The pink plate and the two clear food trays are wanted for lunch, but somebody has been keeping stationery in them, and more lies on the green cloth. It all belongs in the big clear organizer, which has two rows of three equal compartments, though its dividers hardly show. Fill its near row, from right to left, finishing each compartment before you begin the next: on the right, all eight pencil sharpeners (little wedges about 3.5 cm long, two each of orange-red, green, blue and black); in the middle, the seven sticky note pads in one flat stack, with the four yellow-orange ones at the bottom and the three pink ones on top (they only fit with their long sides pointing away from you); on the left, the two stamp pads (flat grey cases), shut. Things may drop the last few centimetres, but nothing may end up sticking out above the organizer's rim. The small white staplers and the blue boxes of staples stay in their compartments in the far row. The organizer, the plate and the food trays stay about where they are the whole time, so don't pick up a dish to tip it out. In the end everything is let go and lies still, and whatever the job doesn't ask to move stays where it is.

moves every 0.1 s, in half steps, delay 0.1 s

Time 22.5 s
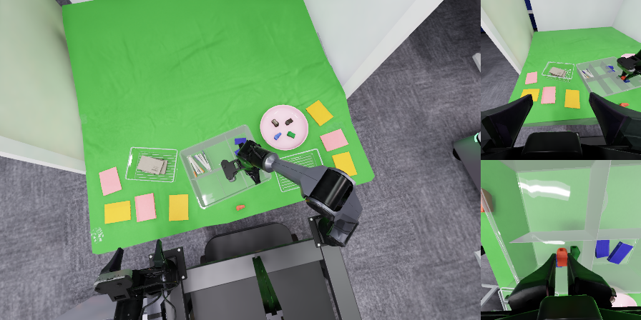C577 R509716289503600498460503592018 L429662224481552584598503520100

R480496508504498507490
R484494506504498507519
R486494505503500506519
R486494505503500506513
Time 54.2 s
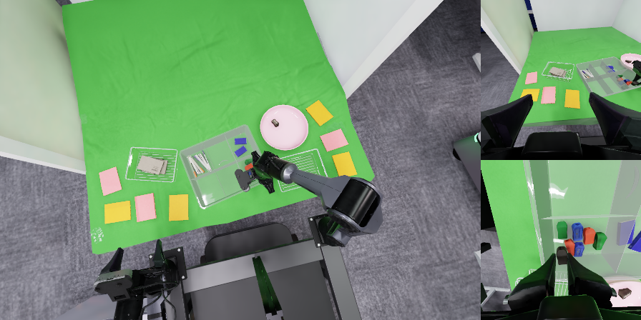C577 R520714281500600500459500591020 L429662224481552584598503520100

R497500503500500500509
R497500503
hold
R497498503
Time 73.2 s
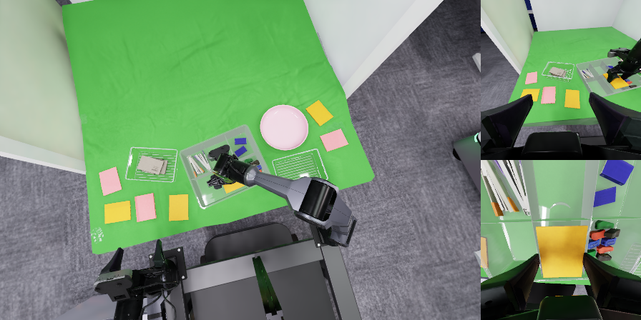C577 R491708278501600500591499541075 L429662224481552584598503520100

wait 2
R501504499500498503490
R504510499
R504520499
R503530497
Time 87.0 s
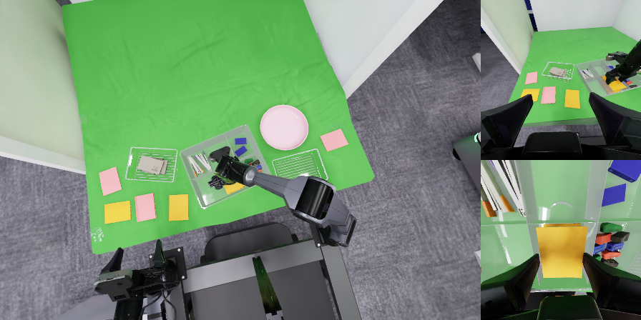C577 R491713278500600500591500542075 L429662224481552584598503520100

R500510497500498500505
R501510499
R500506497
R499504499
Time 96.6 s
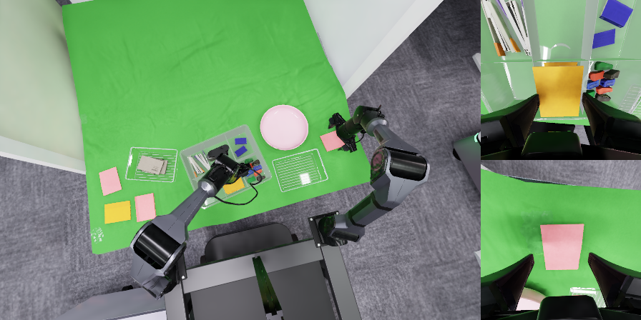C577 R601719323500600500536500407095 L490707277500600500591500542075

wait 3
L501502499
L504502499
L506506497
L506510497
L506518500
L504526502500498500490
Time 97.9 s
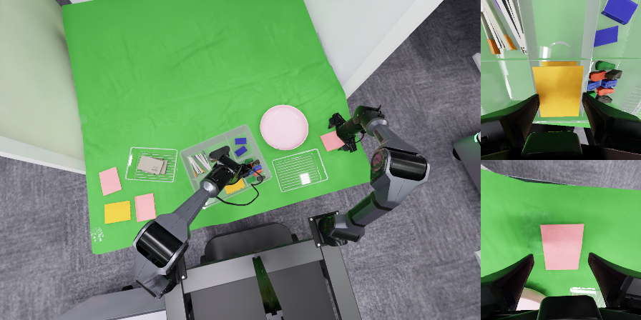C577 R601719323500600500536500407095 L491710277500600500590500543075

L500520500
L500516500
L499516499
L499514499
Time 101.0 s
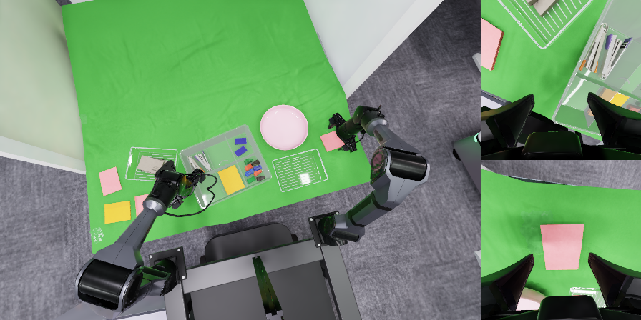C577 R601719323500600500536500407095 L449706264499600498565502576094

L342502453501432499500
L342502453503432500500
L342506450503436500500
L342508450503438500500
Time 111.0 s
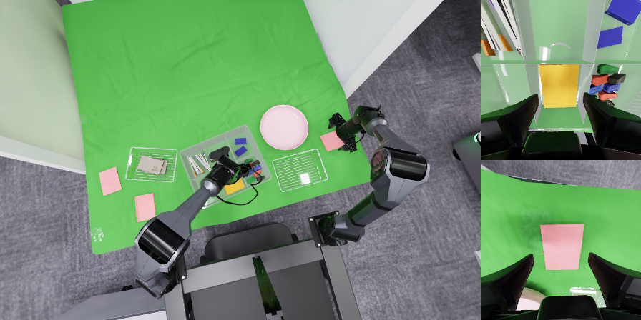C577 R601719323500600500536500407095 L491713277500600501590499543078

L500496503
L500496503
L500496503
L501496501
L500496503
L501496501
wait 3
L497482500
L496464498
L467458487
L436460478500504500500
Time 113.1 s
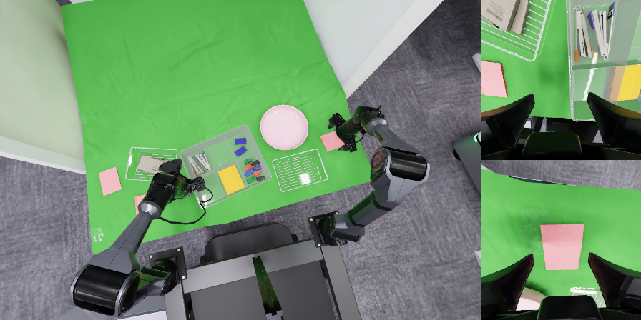C577 R601719323500600500536500407095 L447706263499600500594501534094

L348516444500518500500
L351520445501516499500
L358534449501516499500
L366548452501514499500
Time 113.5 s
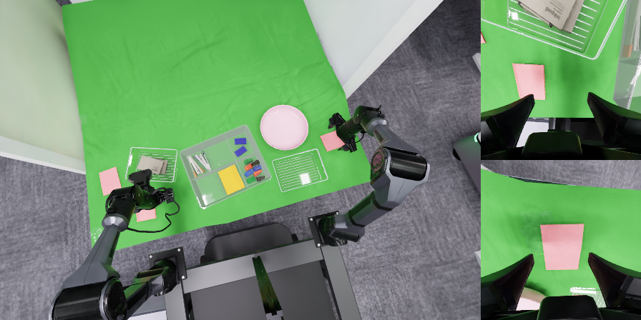C577 R601719323500600500536500407095 L420708254499600499596501527094

L405560465501510499500
L442568475499506499500
L478550488
L496528493
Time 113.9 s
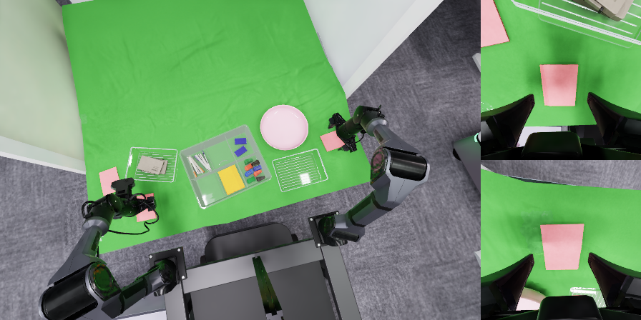C577 R601719323500600500536500407095 L404716249499600500598501522094

L503512494
L505510493
L505510493
L506510492
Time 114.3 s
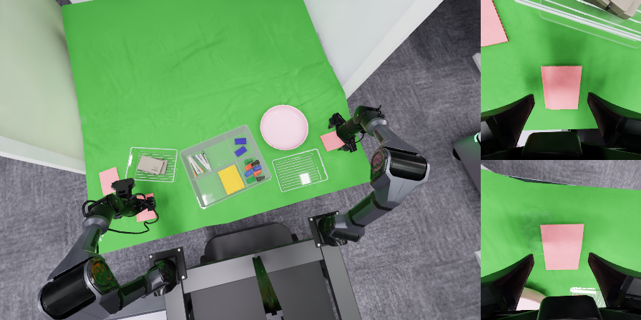C577 R601719323500600500536500407095 L404717249499600500598501522094

L506506495
L504504496
hold
hold
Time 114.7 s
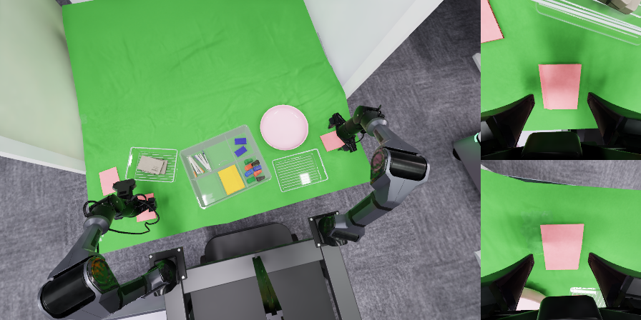C577 R601719323500600500536500407095 L405718248500600500598500522094

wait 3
L500506500
L503512500
L503512500
L503514500
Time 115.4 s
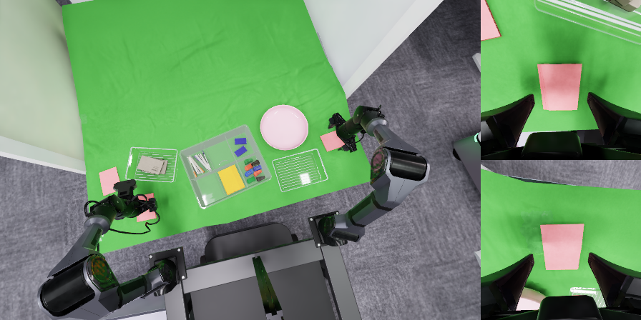C577 R601719323500600500536500407095 L405719248500600500598500522094

L503514500
L503514500
L503514500
L501516501
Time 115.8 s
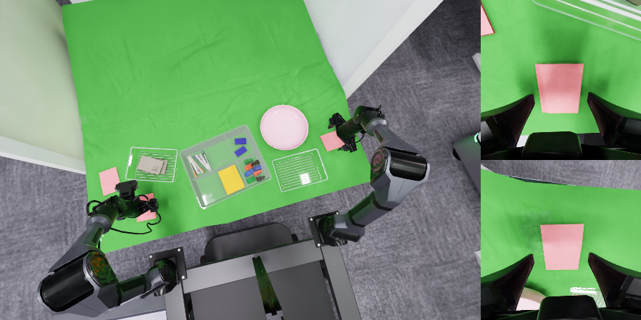C577 R601719323500600500536500407095 L405722247500600500598500522094

L501514501
L503514503
L503514503
L500500500
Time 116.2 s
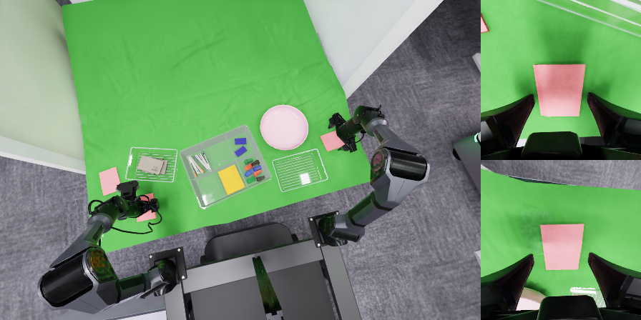C577 R601719323500600500536500407095 L405723247500600500598500522094

hold
hold
hold
L500502500500500500473
L500502500500500500473
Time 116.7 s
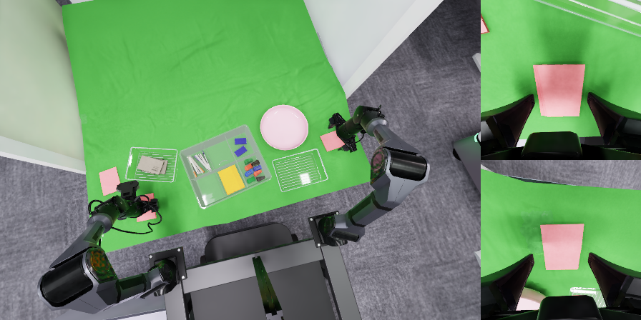C577 R601719323500600500536500407095 L405723248500600500598500521088

L500502500500500500484
L501502499500500500492
L501502499500500500492
L500502500500500500492
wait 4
L506480500
L510458502
L548430513500498500490
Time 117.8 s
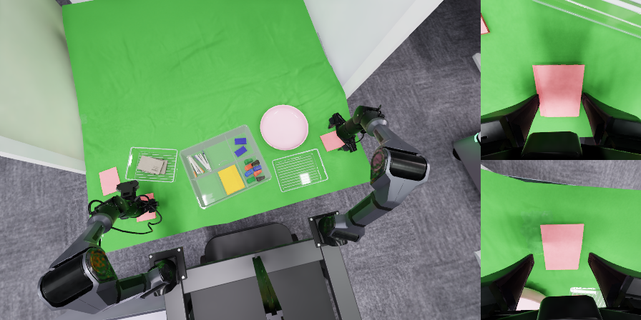C577 R601719323500600500536500407095 L405723248500600500598500522075

L585410525499496499490
L626416542499492499490
L647430550500488500490
L661452553500484500490
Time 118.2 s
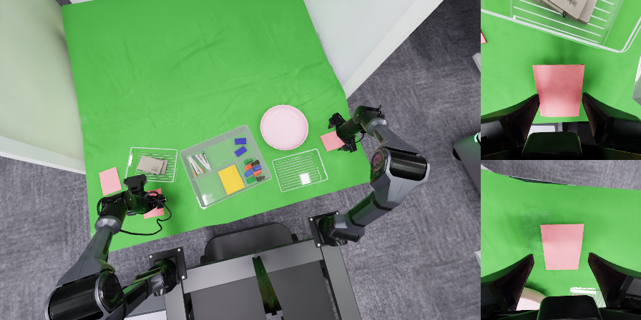C577 R601719323500600500536500407095 L420711253501600500597499522075

L663466553500482500490
L665476555500480500490
L666484553500480500490
L668490555500480500490
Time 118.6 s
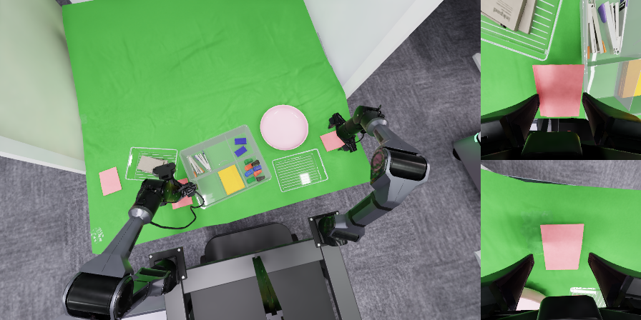C577 R601719323500600500536500407095 L447707262501600500595499530075

L668490555500482500490
L663492553499484501490
L662492552499486501490
L630496541500488503490
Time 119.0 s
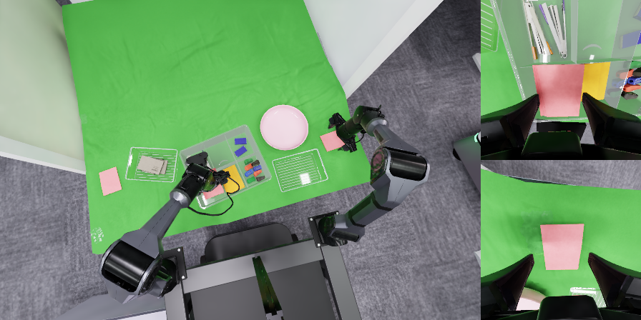C577 R601719323500600500536500407095 L476707272502600500592498538075

L599498531500492503490
L552496515500494503490
L521492508
L503490503
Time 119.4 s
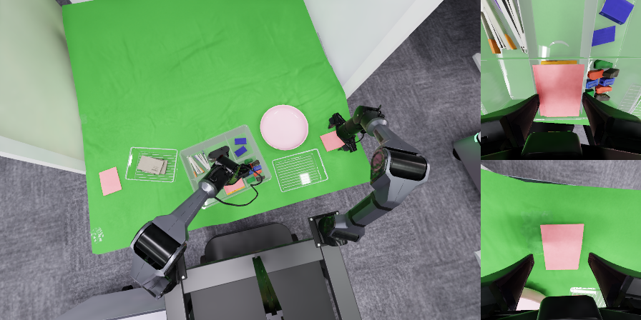C577 R601719323500600500536500407095 L491709276502600500591499542075

L500488503
L500490503
L500490503
L500492503
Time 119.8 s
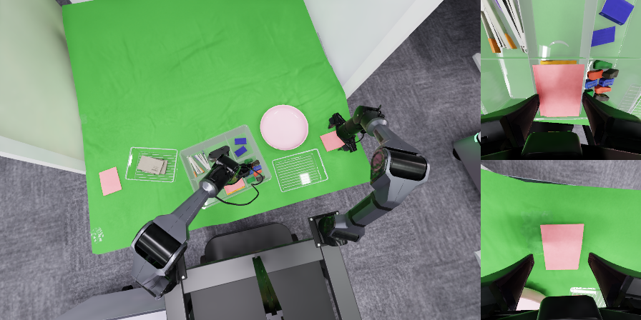C577 R601719323500600500536500407095 L492708277501600500590499543075

L500494500
L500496500
hold
hold
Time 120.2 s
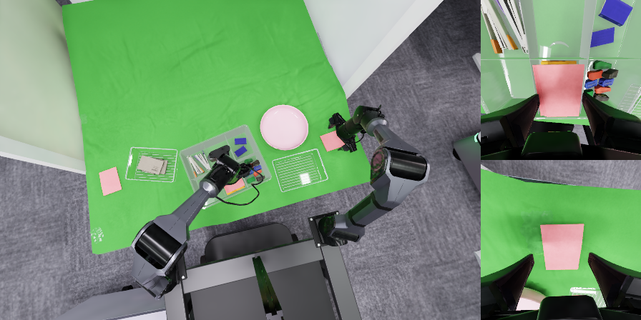C577 R601719323500600500536500407095 L491708277500600500590500543075

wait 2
L500500500
L500504497
L499510499
L499516499
L499520499
L500524500
L501524501
L500522500
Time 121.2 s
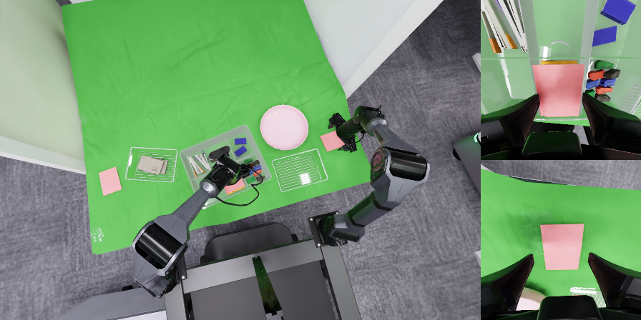C577 R601719323500600500536500407095 L491709276500600500590500543075

L499518499
L499516499
L499514499
L499514499
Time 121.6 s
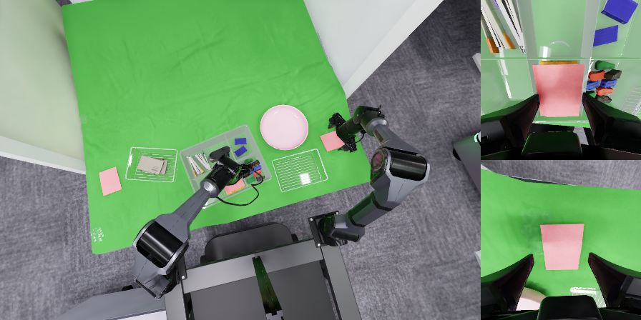C577 R601719323500600500536500407095 L491710277500600500590500543075

L499510499500500500514
L500506500
hold
L500502500500500500495
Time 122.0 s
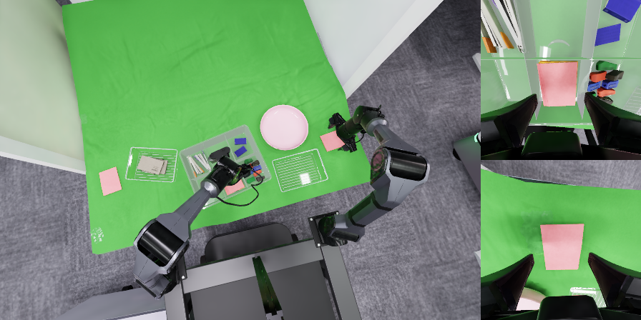C577 R601719323500600500536500407095 L491711276500600500590500543083

L500502500500500500495
hold
hold
hold
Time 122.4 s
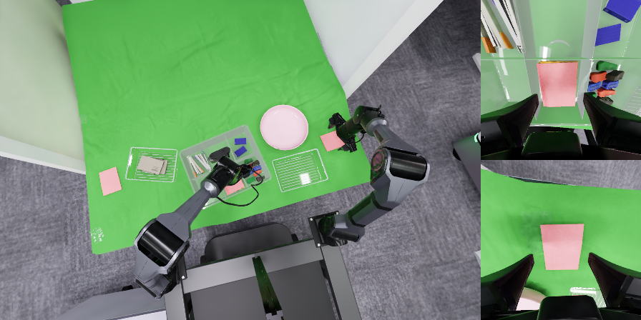C577 R601719323500600500536500407095 L491712276501600500590500543079

hold
L496482498
L493464498
L458450498
L424442500
L377456499501502501515
L346476495500504503515
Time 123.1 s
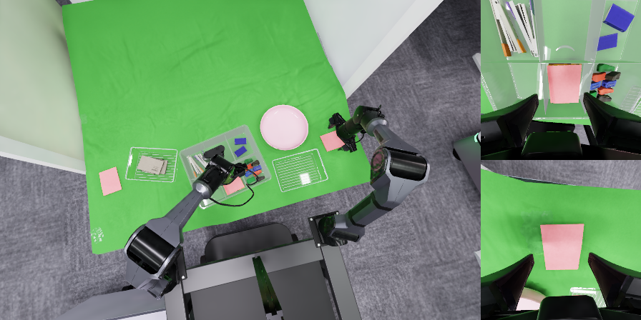C577 R601719323500600500536500407095 L485705277501600501590499543082

L332490495499506501509
L330494499501506501500
L333494502503506500500
L336492502504506499500
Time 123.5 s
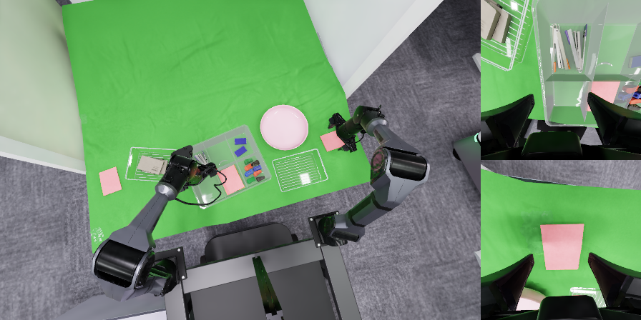C577 R601719323500600500536500407095 L457704275499600498590501543094

L336492502503508500500
L334492500503508500500
L336492499503508500500
L334492498503508500500
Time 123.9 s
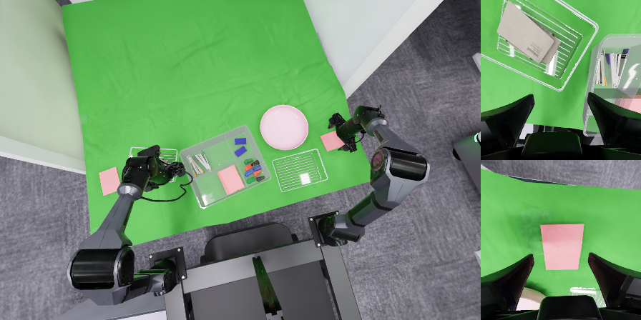C577 R601719323500600500536500407095 L429704275500600498591501541094

L334490500503508500500
L333492502503506500500
L334494498500506500500
L335494495500506500500
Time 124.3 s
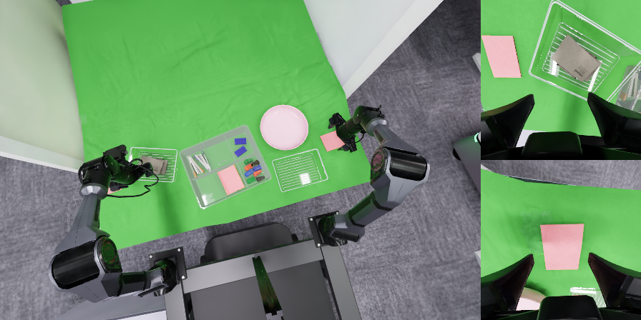C577 R601719323500600500536500407095 L401704275499600501592501540094

L340498495499506499500
L343504495499506499500
L374532496
L404556496
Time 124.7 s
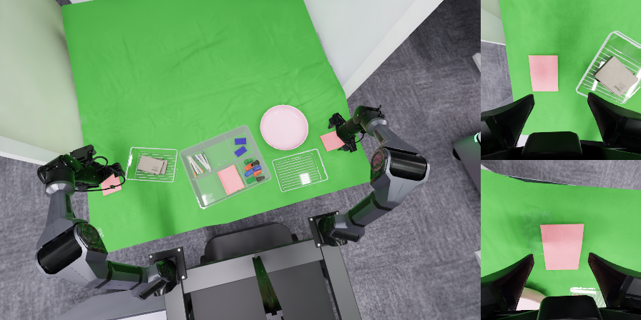C577 R601719323500600500536500407095 L374705275499600501592501539094

L448572496
L474572502
L488544508
L494518505
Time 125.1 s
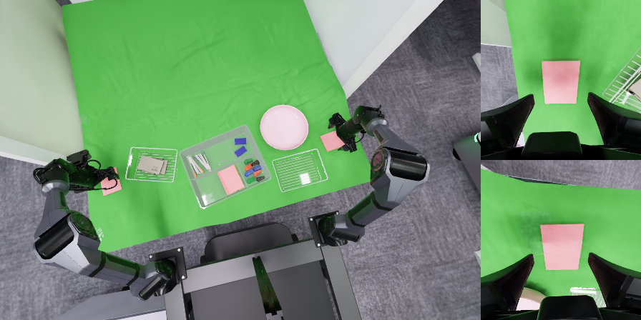C577 R601719323500600500536500407095 L365717273501600499593500538094

L498502504
L497496503
L499496501
hold
L500498503
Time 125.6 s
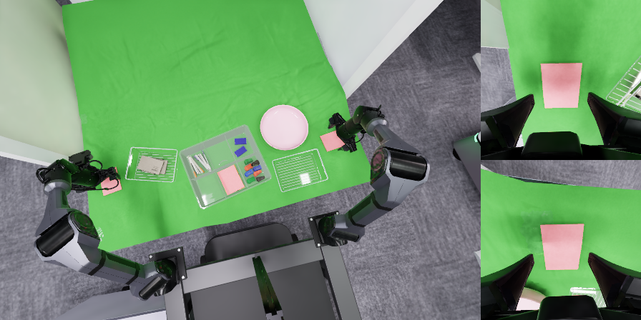C577 R601719323500600500536500407095 L365718274500600499593500537094

L500498503
hold
hold
hold
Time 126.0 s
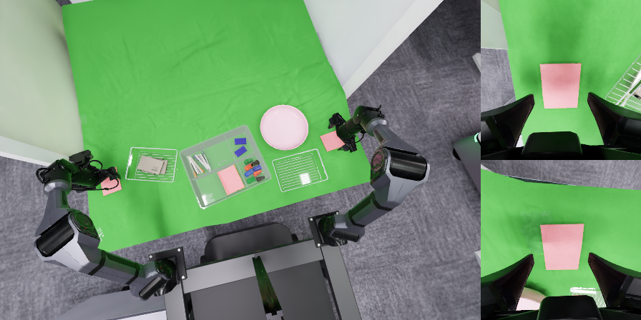C577 R601719323500600500536500407095 L365718274501600500593500537094

hold
L500504500
L501510501
L504512502
L506516500500498500500
L506522500
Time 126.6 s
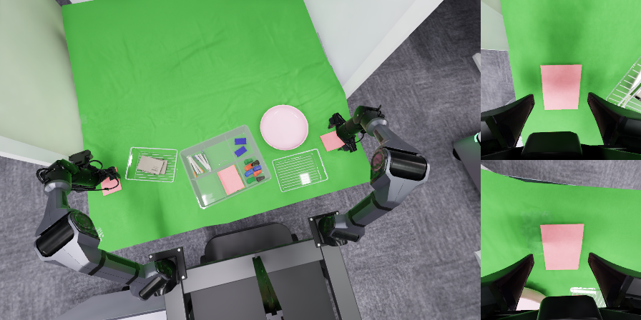C577 R601719323500600500536500407095 L365719274500600501593500537094

L506522500
L504522499
L506524497
L506522497
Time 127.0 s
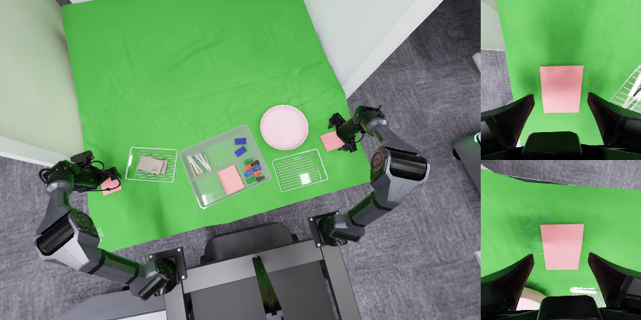C577 R601719323500600500536500407095 L364721274499600501593500537094

L504522499
L506522500
L504518499
L506520497
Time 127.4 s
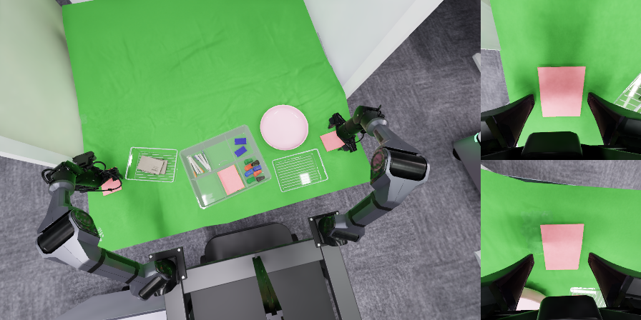C577 R601719323500600500536500407095 L364723274499600501593500537094

L507522499
L500500500500500500500
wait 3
L503502500500500500472
L501502501500500500472
